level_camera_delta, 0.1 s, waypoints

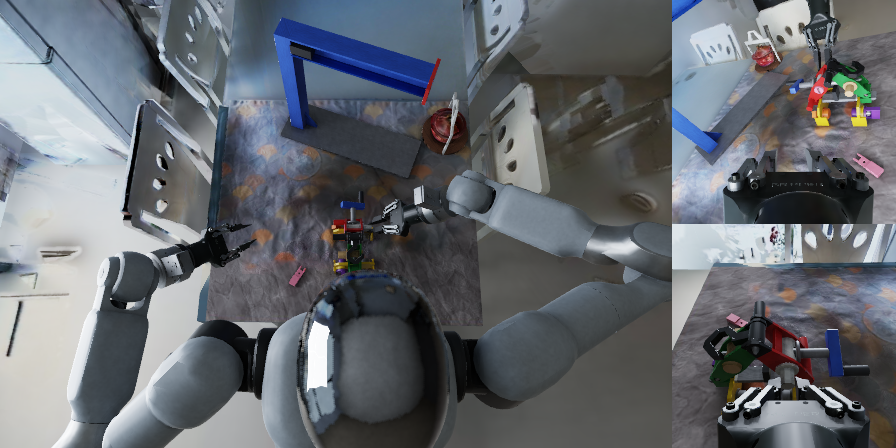R 80 1107 353, -69 72 -1, 0 1 100, 17. L -209 999 305, 63 60 50, 31 39 -87, 35. Camera 1217, -1 95 31, 100 1 0

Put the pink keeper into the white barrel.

R500500500500500500483 L500508489496491498501
